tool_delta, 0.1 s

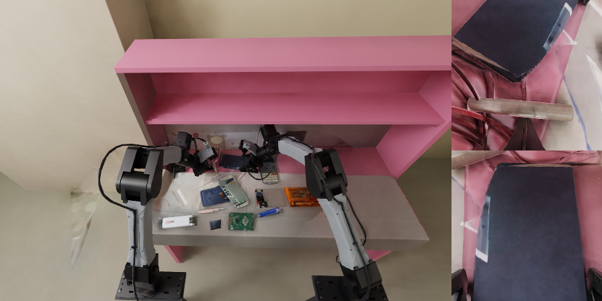R 65 787 613, -73 68 9, 14 1 99, 87. L -87 782 582, 64 73 25, 38 -2 -93, 0. Camera 801, -2 75 66, 100 2 0

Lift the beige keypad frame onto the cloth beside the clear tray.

R497501499499497502504 L496503505500500500501
